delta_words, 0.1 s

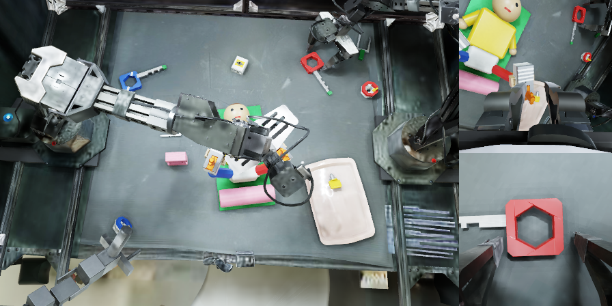R 273 893 552, -45 86 -25, -49 0 87, 69. L 97 668 226, 38 88 28, 70 -47 53, 24. Camera 909, 1 96 28, 100 -1 0

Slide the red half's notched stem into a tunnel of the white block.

R right 7 down 13 near 1 tipnear 1 tipright 1 close 3 L up 1 away 4 tipaway 0 open 40
